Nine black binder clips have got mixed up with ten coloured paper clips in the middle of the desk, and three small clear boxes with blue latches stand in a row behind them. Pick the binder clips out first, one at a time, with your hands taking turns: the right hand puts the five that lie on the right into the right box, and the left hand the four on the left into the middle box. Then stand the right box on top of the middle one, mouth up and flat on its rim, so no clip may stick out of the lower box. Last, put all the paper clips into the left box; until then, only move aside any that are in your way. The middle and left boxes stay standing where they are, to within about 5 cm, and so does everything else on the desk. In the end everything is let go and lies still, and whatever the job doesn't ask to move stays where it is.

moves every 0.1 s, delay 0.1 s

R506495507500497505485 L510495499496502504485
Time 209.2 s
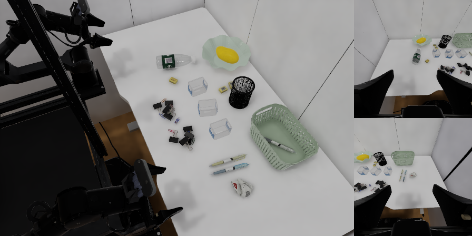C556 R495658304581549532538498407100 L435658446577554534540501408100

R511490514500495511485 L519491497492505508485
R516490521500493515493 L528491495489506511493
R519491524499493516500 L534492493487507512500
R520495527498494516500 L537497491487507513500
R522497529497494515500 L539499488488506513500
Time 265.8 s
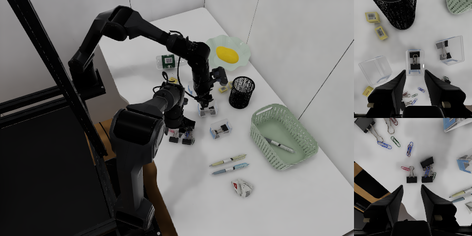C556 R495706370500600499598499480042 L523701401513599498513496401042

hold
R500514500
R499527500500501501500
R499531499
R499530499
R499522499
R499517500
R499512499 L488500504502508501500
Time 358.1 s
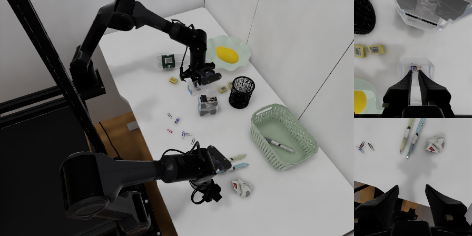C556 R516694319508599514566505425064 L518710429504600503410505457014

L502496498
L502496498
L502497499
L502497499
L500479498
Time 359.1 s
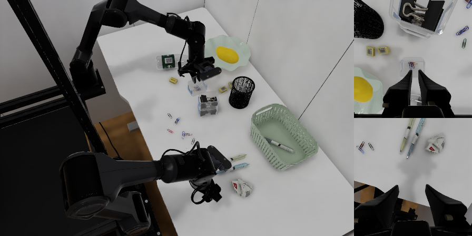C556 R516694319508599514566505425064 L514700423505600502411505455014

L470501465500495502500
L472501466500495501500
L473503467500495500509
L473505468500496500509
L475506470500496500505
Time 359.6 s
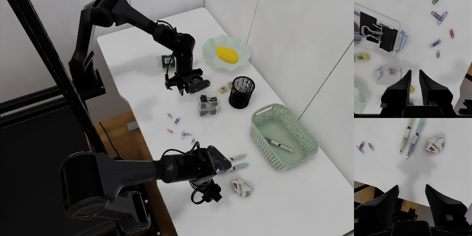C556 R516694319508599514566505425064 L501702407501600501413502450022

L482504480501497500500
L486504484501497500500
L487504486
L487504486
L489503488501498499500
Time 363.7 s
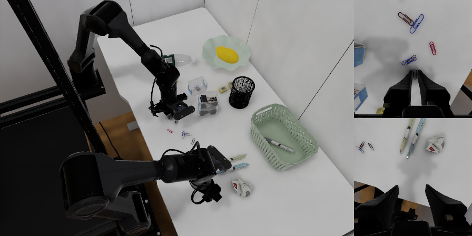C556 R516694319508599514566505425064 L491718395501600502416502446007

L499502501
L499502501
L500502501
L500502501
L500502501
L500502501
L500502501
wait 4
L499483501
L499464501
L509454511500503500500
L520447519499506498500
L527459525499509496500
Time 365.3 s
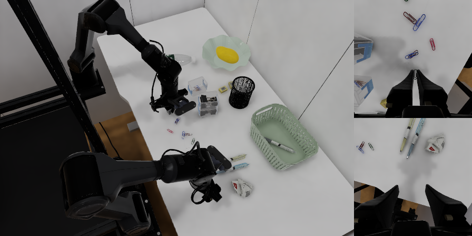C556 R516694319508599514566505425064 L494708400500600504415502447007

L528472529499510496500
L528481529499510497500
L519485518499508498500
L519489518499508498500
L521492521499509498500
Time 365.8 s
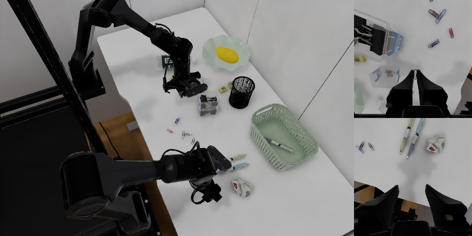C556 R516694319508599514566505425064 L503703411503600503411504454007

L526492526499511498500
L519492518499508498500
L519493518499508498500
L522493520500509498500
L527493525500510498500
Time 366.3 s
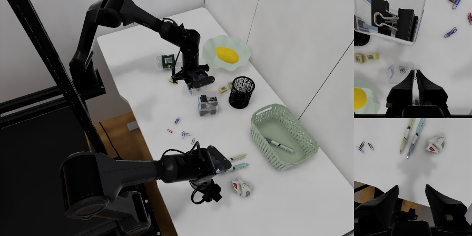C556 R516694319508599514566505425064 L513703421505600503407505463007

L519493518499508499500
L512493510499506499500
L508493504499505499500
L506497499499504499500
L503501497499503499500
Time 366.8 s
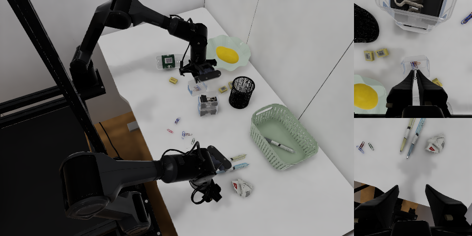C556 R516694319508599514566505425064 L518704429505600503405506469007

L502506496
L502510496
L501513496
L501516495
L501513495499502499506
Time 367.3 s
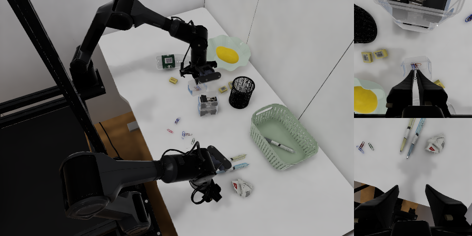C556 R516694319508599514566505425064 L518710429504600503405505469008

L501502495499502499506
L502495496
L502493496
L502493496
L502493495
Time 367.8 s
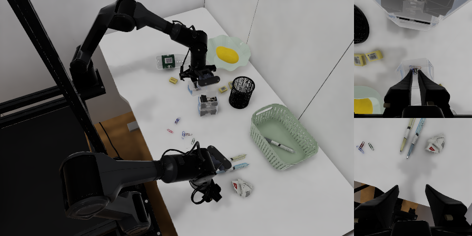C556 R516694319508599514566505425064 L518711429504600503405505470012

L502494496
L502494498
L500476496499499498500
L499458495
L492462482499493499500
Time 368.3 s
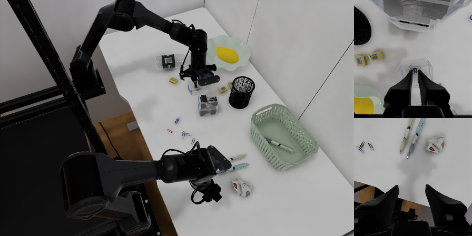C556 R516694319508599514566505425064 L519705428506600502405506470012

L484476470499489501500
L478490461499485502500
L474499459499484503500
L474501460499483503500
L476500462500483502500
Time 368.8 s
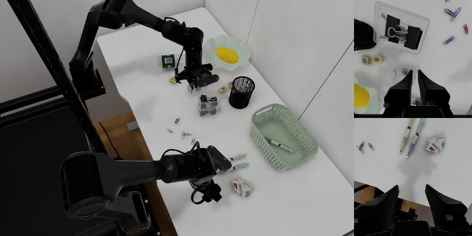C556 R516694319508599514566505425064 L511700414504600501411504454012

L484499475500488501500
L485501476501488501510
L483503472500487501510
L479504466500484501505
L485502475501489500500
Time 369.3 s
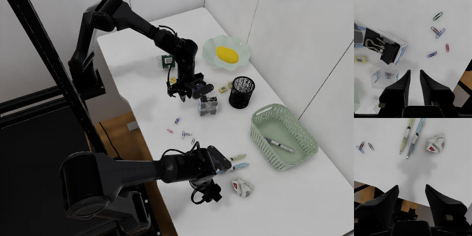C556 R516694319508599514566505425064 L504701401501600501421501438021

L486503475501489500500
L484505471500487500500
L482507468500486500500
L486506475501489500500
L488506479501490500500
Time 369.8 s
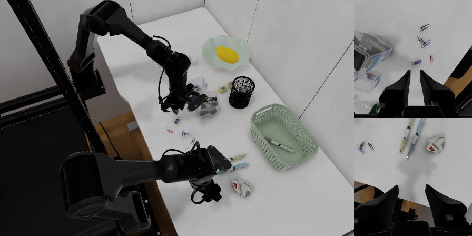C556 R516694319508599514566505425064 L497702388500600501433501426021

L489506482501491500500
L490508484501492500500
L491509486501494500500
L492509489502495501500
L493509491502496501500
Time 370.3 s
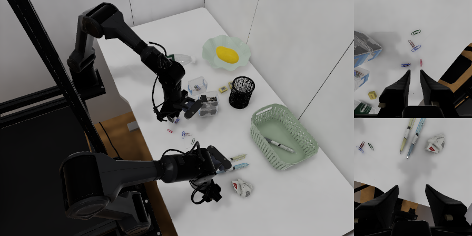C556 R516694319508599514566505425064 L494703382500600501440501420021

L494508493502496501500
L495507493502496500500
L495506493502496500500
L495507493501497500500
L497506496
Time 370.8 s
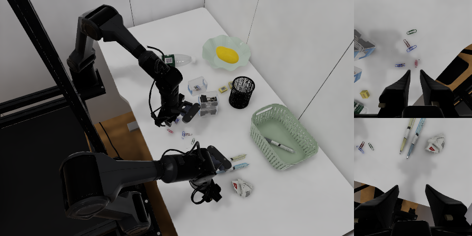C556 R516694319508599514566505425064 L491704379500600501444501417021

L499506498
L499506500
L499506500
L499506500
L499505500
L499504500
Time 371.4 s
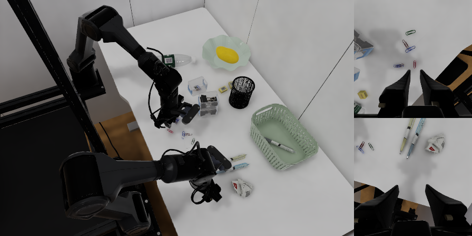C556 R516694319508599514566505425064 L491705378500600501445501417021

L499503501
L499502501
hold
hold
hold
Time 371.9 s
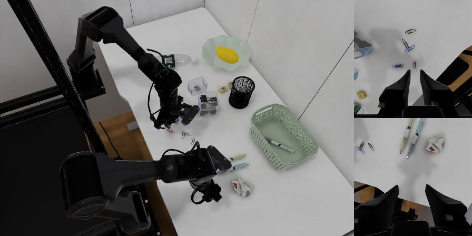C556 R516694319508599514566505425064 L491706378500600502445502417021

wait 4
L501510500
L501518500
L501522500
L501520501
L502516501
L502512501500499500500
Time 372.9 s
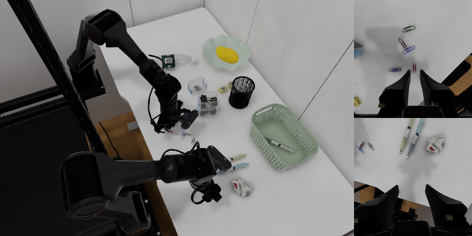C556 R516694319508599514566505425064 L491714378499600502444501417021

L502510501
L502509501
L501508502
L501508502
L501509502
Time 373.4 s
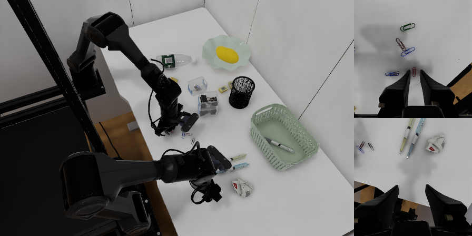C556 R516694319508599514566505425064 L491717378499600502445501417021

L502506502
L502503502
L502503502
L502502502
L502502502
L502503502
L502503502
L502502502500499500485
L502502502500499500485
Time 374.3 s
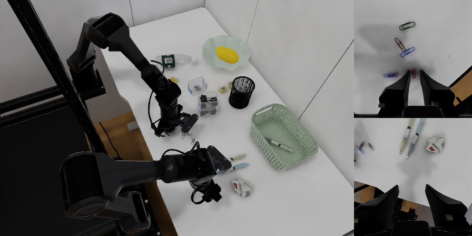C556 R516694319508599514566505425064 L491718378500600502445501417013

L502503502501499500494
L501502503
L501502503
L501502503
L501502502500500500506
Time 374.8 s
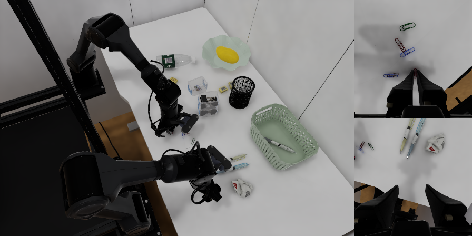C556 R516694319508599514566505425064 L491718378500600502445501416006

L501502502
L500502502
L500502501
L500502501
L500502501
L500502501
L500502501
L500484501
L500466501
L504456510500495500500
L510447517499490499500
L517458525498484498500
L519471531498480498500
L520480534498478498500
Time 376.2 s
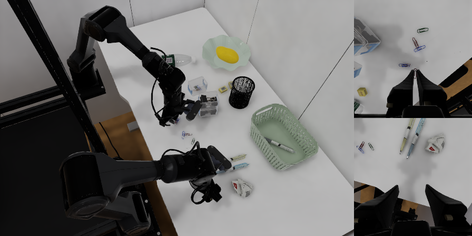C556 R516694319508599514566505425064 L496706386499600504458503409006

L520483534498477498500
L520483533498478497500
L521483532497478497500
L521483532497478497500
L521484532497478497500
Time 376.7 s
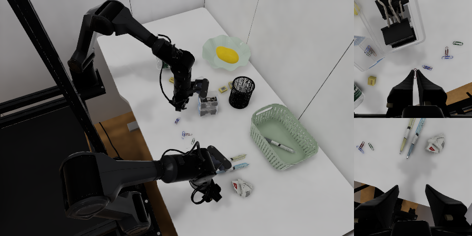C556 R516694319508599514566505425064 L505705404500600504492504400006

L521486532497477497500
L520488532497477497500
L520491531497477498500
L519493531497478499500
L519493531497478499500
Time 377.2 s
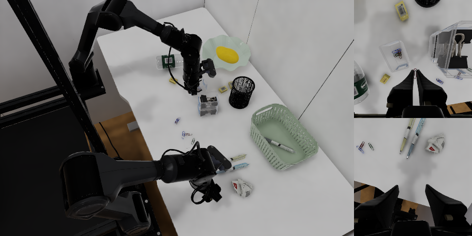C556 R516694319508599514566505425064 L513704418502600504521503402006

L519493531496477499500
L514492522496482499500
L510492513497487499500
L505497504497493499500
L502501496497497499500
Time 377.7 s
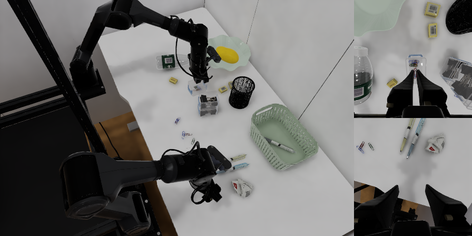C556 R516694319508599514566505425064 L518704429502600504543502410006

L501506494
L501510494
L501511494
L501510495
L501503495498499499514
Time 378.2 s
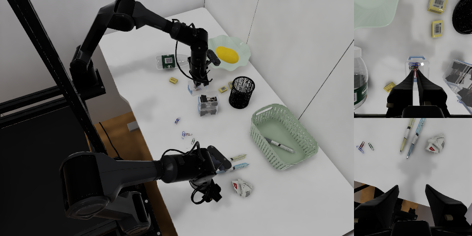C556 R516694319508599514566505425064 L518710429502600503543502410006

L501498494498499499507
L501495494
L501494495
L501494495
L501494495
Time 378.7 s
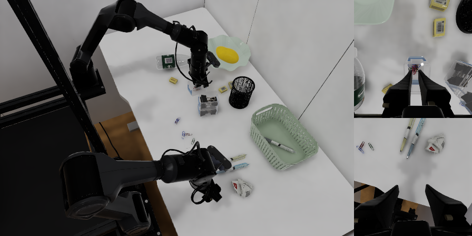C556 R516694319508599514566505425064 L518711429501600503543502410014

L501494495
L501495496
L501495497
L500477497
L498459496
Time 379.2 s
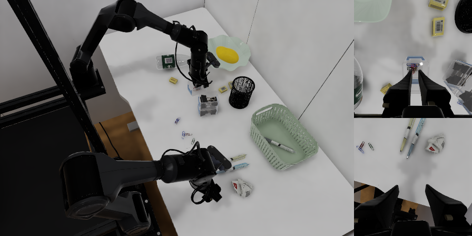C556 R516694319508599514566505425064 L518708428502600502544500410014

L491462483499497499500
L483474471499494499500
L478487464498492500500
L476495461498491501500
L478497462498491500500
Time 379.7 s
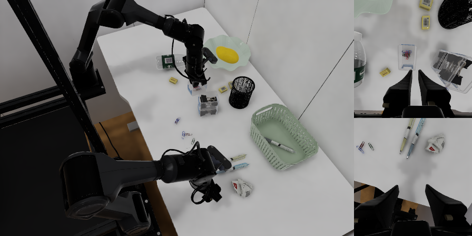C556 R516694319508599514566505425064 L511699416503600500552499414014

L479496462499490499500
L483497460498488499509
L486498459498487499509
L489500460498486499505
L494503460498484499500
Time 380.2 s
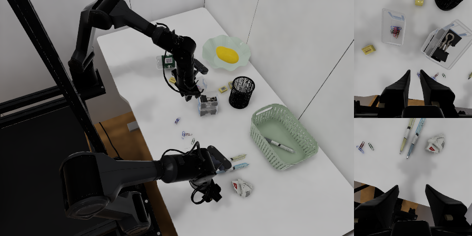C556 R516694319508599514566505425064 L505698400504600498564496423022

L498505459498482499500
L502506467498485499500
L507509467498484500500
L511512466498482500500
L509510474499486500500
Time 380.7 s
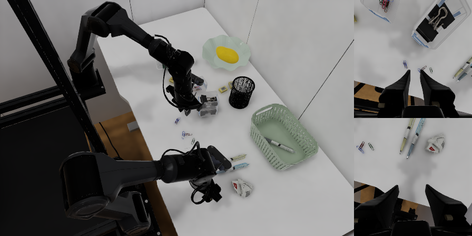C556 R516694319508599514566505425064 L506699385506600495580492441022

L508511475499486501500
L510511477499487501500
L510511477499486501500
L505510485500491501500
L503509488501493501500
